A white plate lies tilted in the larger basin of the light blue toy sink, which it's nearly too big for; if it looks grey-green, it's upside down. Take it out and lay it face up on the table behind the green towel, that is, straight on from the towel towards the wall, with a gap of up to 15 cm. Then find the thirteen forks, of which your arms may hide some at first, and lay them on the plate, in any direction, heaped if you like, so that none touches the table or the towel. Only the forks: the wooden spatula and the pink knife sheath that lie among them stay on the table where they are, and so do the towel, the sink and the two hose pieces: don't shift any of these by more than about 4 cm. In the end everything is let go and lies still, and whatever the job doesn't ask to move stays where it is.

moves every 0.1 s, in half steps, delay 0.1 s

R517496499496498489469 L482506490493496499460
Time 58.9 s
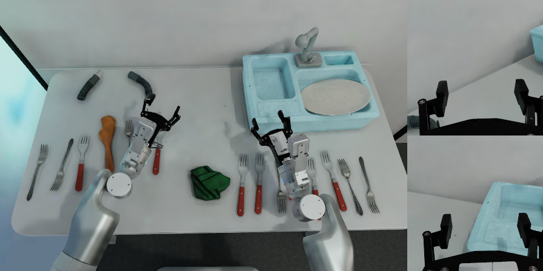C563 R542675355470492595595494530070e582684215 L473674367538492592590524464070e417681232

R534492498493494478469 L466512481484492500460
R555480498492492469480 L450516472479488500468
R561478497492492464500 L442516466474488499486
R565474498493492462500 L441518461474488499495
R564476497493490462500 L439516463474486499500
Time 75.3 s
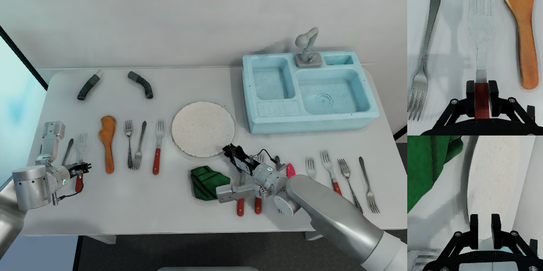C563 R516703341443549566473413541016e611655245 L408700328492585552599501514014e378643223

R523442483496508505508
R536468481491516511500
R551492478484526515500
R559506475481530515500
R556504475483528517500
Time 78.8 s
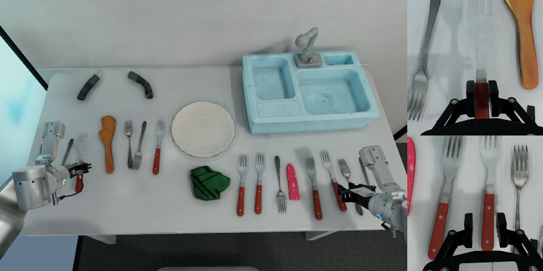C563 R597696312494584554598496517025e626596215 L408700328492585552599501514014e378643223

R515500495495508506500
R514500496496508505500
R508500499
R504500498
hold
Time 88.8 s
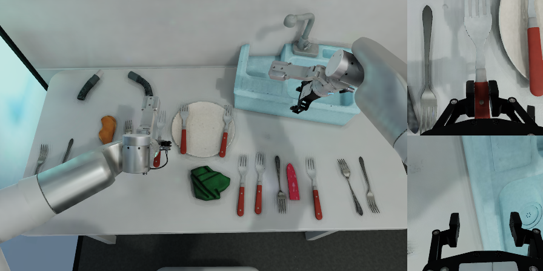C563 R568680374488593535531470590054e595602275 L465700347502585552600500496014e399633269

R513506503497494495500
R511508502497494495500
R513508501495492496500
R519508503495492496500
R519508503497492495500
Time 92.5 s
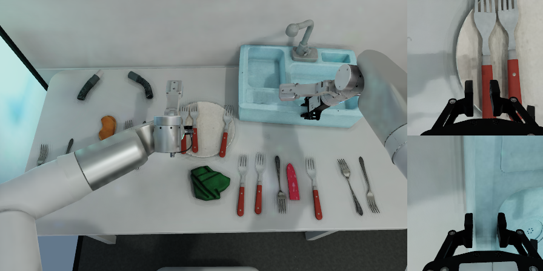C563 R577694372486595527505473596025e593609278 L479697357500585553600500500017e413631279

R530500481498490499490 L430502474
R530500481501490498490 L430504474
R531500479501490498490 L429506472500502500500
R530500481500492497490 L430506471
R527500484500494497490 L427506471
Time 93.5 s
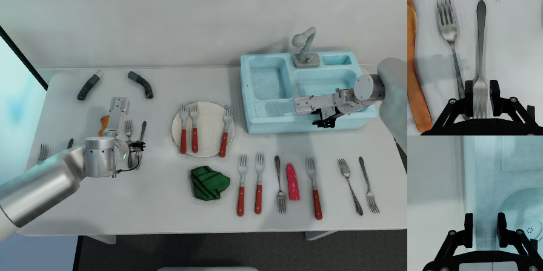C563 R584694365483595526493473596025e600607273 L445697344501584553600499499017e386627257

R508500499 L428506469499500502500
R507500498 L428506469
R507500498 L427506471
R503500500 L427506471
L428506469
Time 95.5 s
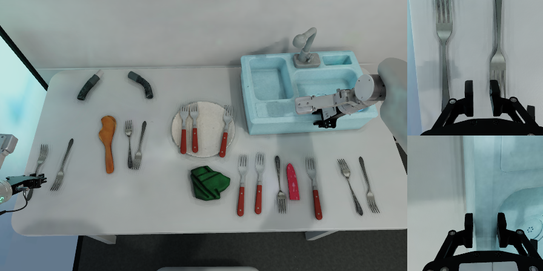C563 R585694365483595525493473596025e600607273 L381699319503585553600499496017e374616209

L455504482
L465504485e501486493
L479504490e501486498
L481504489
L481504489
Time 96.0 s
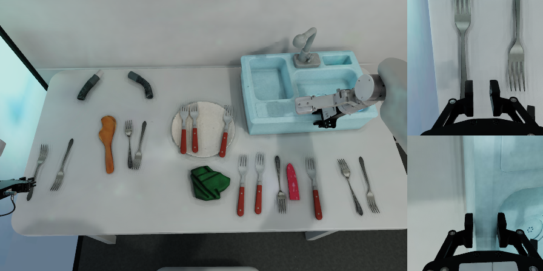C563 R585694365483595525493473596025e600607273 L374699316503585553600499496017e374614207

L477500493
L480500493
L480500493499500502500
L478502492
L484502494
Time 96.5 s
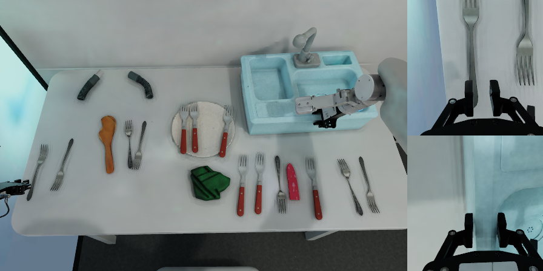C563 R585694365483595525493473596025e600607273 L370699314503585552600499496017e374613207

L488502495
L493502496
L494502498
L495500496
L495500496
L496500499
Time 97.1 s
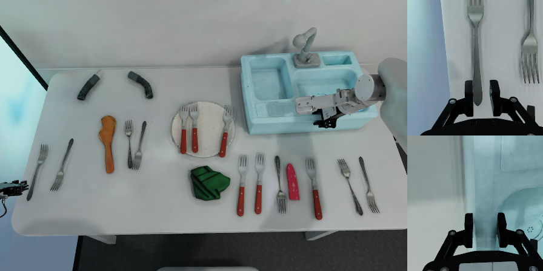C563 R585694365483595525493473596025e600607273 L369699314502585552600500496017e374613207

L498500499
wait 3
R500500500500500500524 L499514510
R500500500500500500524 L501528520
R505470491499500502520 L503540527
R508442485500500503505 L502546531
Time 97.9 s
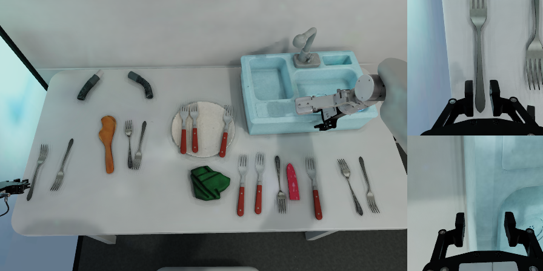C563 R586694364484596525493474596045e601606272 L369703317502585552600500496017e374614209

R507448492 L503534521
R499462480506514502479 L502536513
R495466464509530505479 L499546513
R487474460511534509486e558492434 L502542504
R483486461511534509500e551508441 L503528500
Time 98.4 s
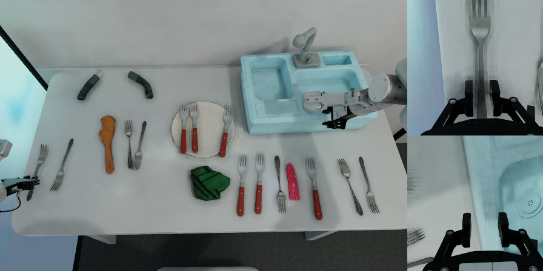C563 R588684359487594532509469595028e609601263 L369712321502585552600500496017e373618217

R480494462511532509500 L500514500500500500483
R479496460511532509500 L501508498500500500483
R480498459509534511500 L500506497500500500492
R482500457508534512500 L501506496500500500492
R484504454505534512500 L507476498498500499492
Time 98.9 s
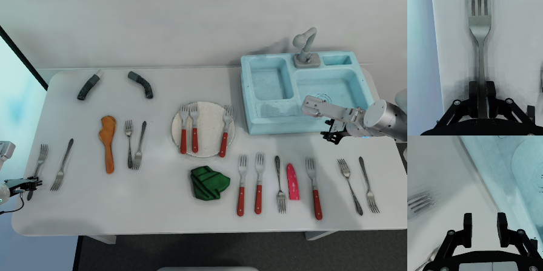C563 R586683350493590544542463583027e619604250 L369714322502585553600500496009e373619218

R485510450502534513500 L511448499
R488508468501520508500 L509450508
R489510467499518510500 L509444511
R492512458501528514500 L513436506
R492512467499520510500 L511446512
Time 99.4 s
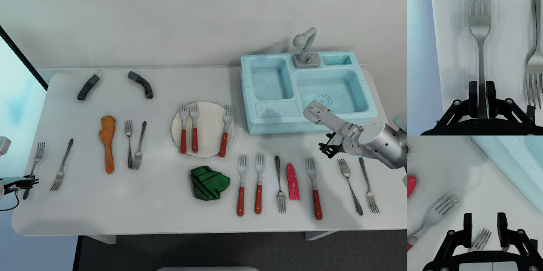C563 R584685340498588547565466568027e624609242 L371705321502586551600500496009e373617215

R492514464499520510500 L505476510
R491516455500530516500 L502494501
R492524442497534516500 L502496501
R492524442497534516500 L500496503
R490522441497532519500 L502496504
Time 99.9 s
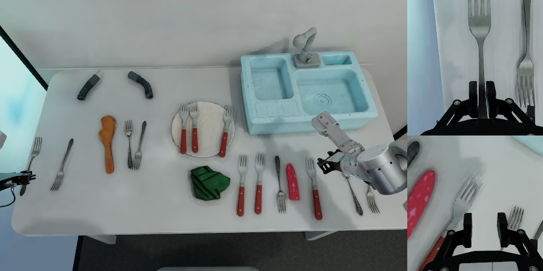C563 R584689329500588547584475547027e627613234 L371700322502585552600500496009e374616213

R493522441497534519500 L503496503
R495522442498534517500 L502496501
R492522445497532516500
R495516464496520510500
R495512469498516509500
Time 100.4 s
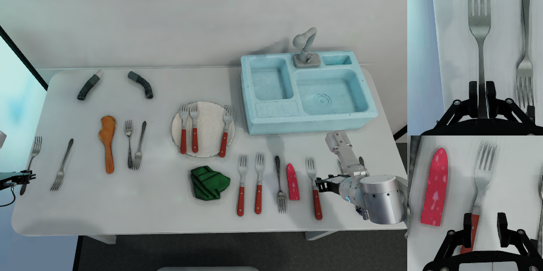C563 R583694316501589545597489520027e629615225 L372700322502585552600500496009e374616213

R495512469499518510500
R495514466498516509500
R495512472499514507500
R495506485499508504500
R496506486499506504500
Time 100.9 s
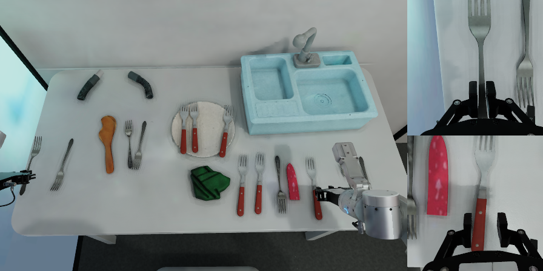C563 R582697309501590545600495507027e629616221 L372700322502585552600500496009e374616213

R496504486499508504500
R496506483498510506500
R495506485499508504500
R498508485499508504500
R496506486499508504500
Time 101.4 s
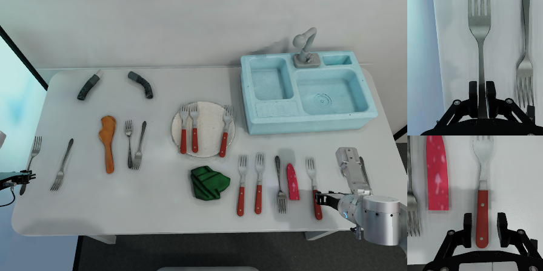C563 R582698306502590544600498500027e629616219 L372700322502585552600500496009e374616213

R497502492
R495502496
R497502497
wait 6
R501512508
R501524520
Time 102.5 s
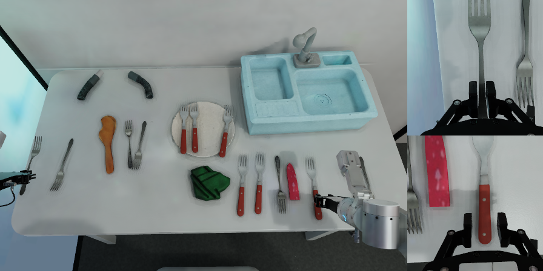C563 R582699305501590544600500497027e629616219 L372700322502585552600500496009e374616213

R503538530
R505546534
R505552525
R504552517
R502538504
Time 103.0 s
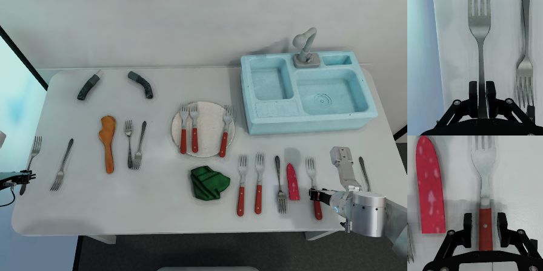C563 R582709312501590544600500497027e628617227 L372700322502585552600500496009e374616213

R502524501
R502512501500500500473
R502506501500500500473
R502502501500500500485
R502502501500500500486
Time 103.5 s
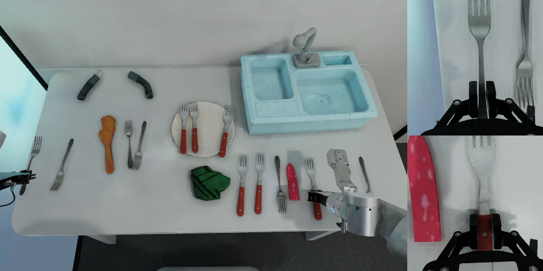C563 R582713312501590544600500497014e628618230 L372700322502585552600500496009e374616213

R493474502500500500486
R487444502500500500486
R482424508
R482422511
R489452509
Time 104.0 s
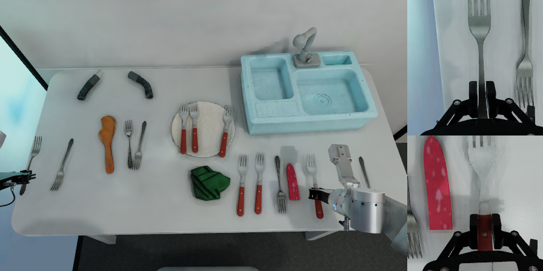C563 R580704311501591542600500496014e628616228 L372700322502585552600500496009e374616213

R495480509
R500496503
R500496503
R500496503
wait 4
R482500500
R463500502
R439500503
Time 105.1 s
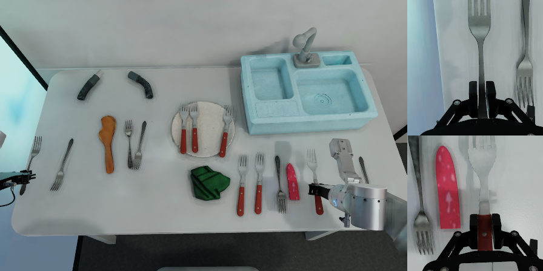C563 R577699313502590544600500496014e628616230 L372700322502585552600500496009e374616213

R431502503500496500490
R426504502
R428504503
R428502503
R428502503
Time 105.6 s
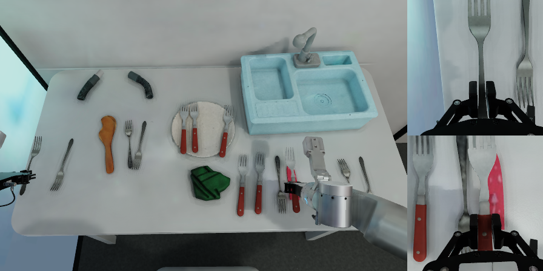C563 R561699314501590544600500496014e623616244 L372700322502585552600500496009e374616213

R428502503e467520562
R427502505498496499490e463522561
R427504505
R428504509
R430502516
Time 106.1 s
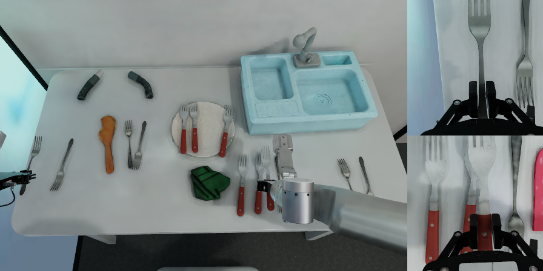C563 R543699316501590543600499498014e614619260 L372700322502585552600500496009e374616213

R432502520
R437502530
R440504535502498501490
R446502546
R451502550
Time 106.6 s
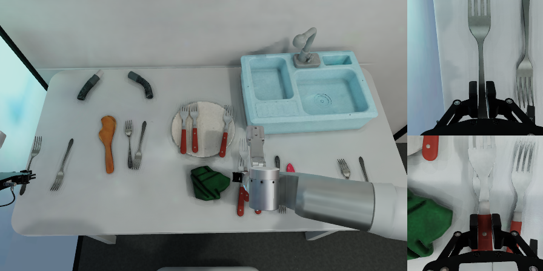C563 R528700323501590544600500499014e601621272 L372700322502585552600500496009e374616213

R457500555
R461502556
R466502560
R467502562499498502490
R469502560e457524518
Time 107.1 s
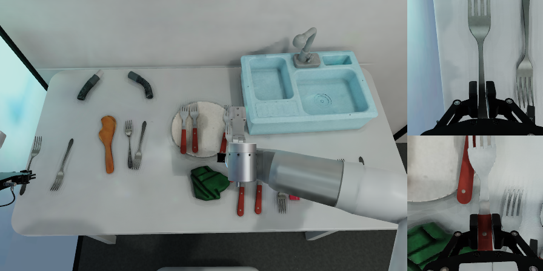C563 R518700337500590544600500500015e589622280 L372700322502585552600500496009e374616213

R470500562e454530516
R467504559
R467502562
R467502562
R470502562e440526511
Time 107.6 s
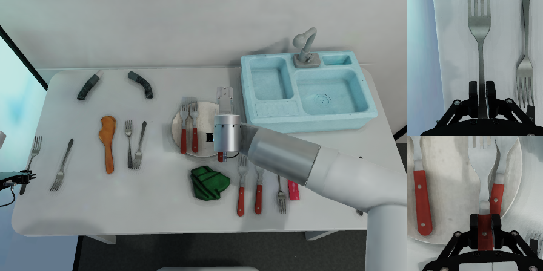C563 R511700353500590543600500500015e578626284 L372700322502585552600500496009e374616213

R477524544e452542503
R483554522
R492554506
R499538502
R500520500500500500514e495522496
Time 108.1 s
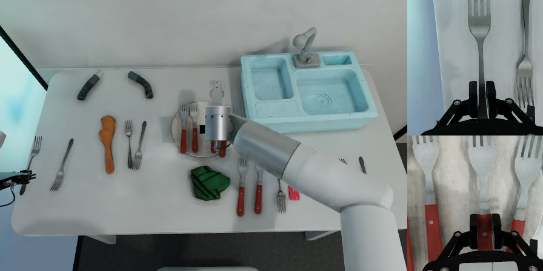C563 R506707361499590543600501500015e569632285 L372700322502585552600500496009e374616213

R500510497500500500510e498518496
R497504497500500500507
hold
hold
hold
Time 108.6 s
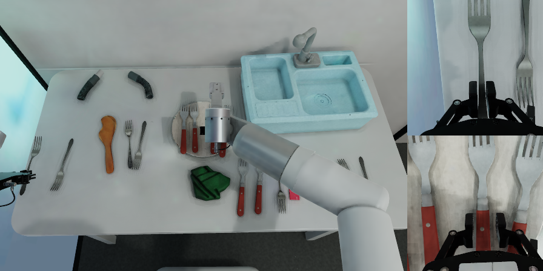C563 R507709361500590544600500500024e569634285 L372700322502585552600500496009e374616213

R500470497
R501438496
R514434481
R529450461504504501500
R538478448503506500500e562510480
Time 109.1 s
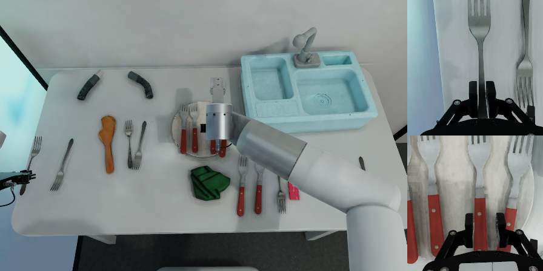C563 R508699357501590544600500499024e573632284 L372700322502585552600500496009e374616213

R537492442503504500500e559514478
R537504439
R540504439503502500500
R540504439503504500500
R540506436503504500500
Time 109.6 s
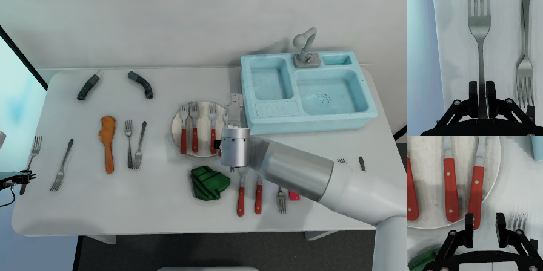C563 R518697343502588547600500495024e588633279 L372700322502585552600500496009e374616213

R540506439503504500500e551484475
R541506438503504500500e548476476
R541500441504504498500
R540500442
R540502442503504500500
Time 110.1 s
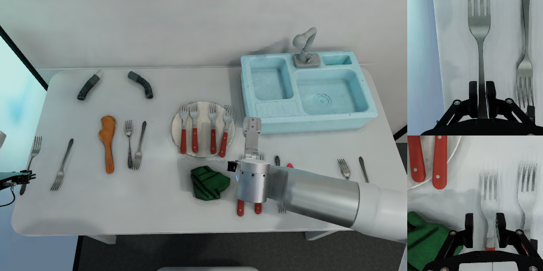C563 R527698327504587549600500491024e599631272 L372700322502585552600500496009e374616213

R540500445503504500500e535468478
R526500464e520470489
R521498473501502498500
R522500472
R522502469501502498500
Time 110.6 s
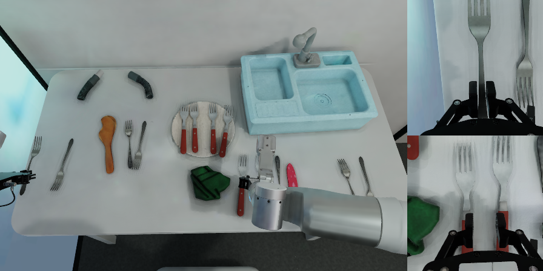C563 R534698317505586550599500489024e606625268 L372700322502585552600500496009e374616213

R518502473e512478492
R510500485e504472501
R509496492503502500500
R509498489
R510502485
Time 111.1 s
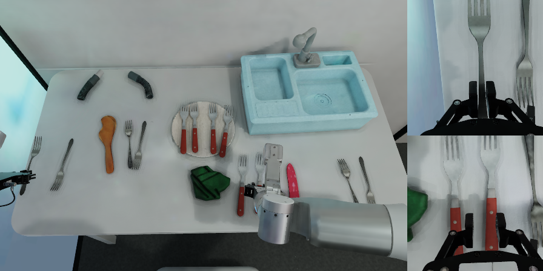C563 R537699312506586551599500487024e609622266 L372700322502585552600500496009e374616213

R512502486e504476498
R512502486e502472501
R511496491
R507498492
R503500497
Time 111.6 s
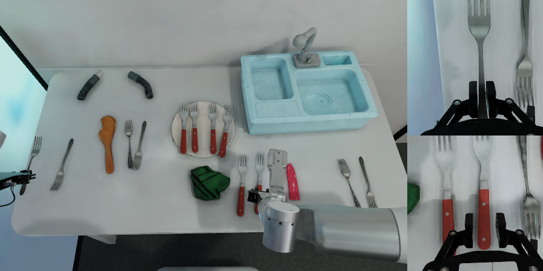C563 R540699309507586551599500487024e610619265 L372700322502585552600500496009e374616213

Re496490505
Re496490505
hold
hold
hold
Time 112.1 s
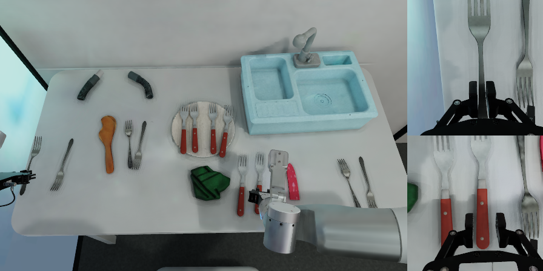C563 R540699309507585551599500487024e610618265 L372700322502585552600500496009e374616213

R501512508
R503524518500502500500
R505540528
R502548534
R505552525e481510518
R505552515e483510517
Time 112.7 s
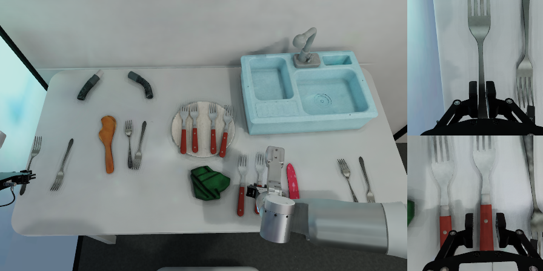C563 R540707314507585552599501486024e608620267 L372700322502585552600500496009e374616213

R505536507
R502524501
R500512500501500498476
R501506498500500500476
R503502500500500500486
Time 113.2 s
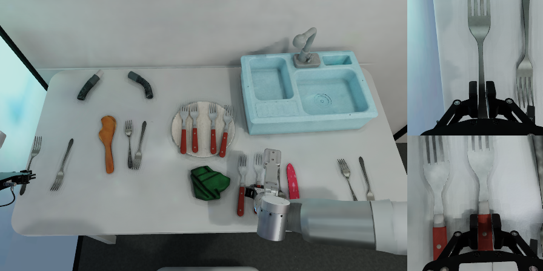C563 R540713316507585552599500486014e605622269 L372700322502585552600500496009e374616213

R503502500500500500486
R497474503500500500486
R492446506
R485426514
R485424514
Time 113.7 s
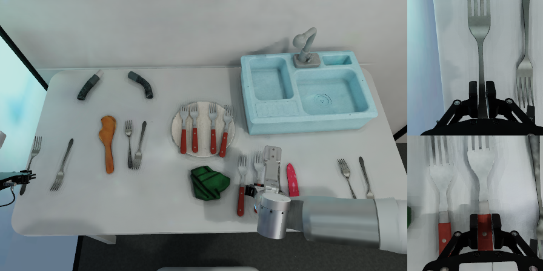C563 R539707316507586551599500486014e606620269 L372700322502585552600500496009e374616213

R491452511
R496480507
hold
hold
R484500510500498500490
R467500519500496500490
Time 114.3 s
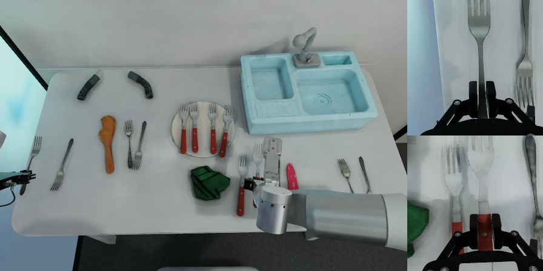C563 R537700317507585552599500487014e605616270 L372700322502585552600500496009e374616213

R451498532500494500490
R444500536500494500490
R441500544502494501490
R444502546500494500490
R448502550500494500490
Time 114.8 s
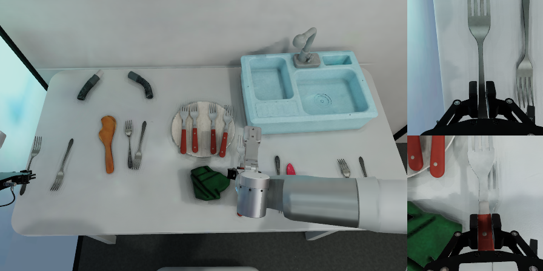C563 R525699326505585552600500491014e595617277 L372700322502585552600500496009e374616213

R451500553
R457500555500496500490e460524518
R460500558e463530515
R461504559502498501490 L519500506
R461502559 L538502512
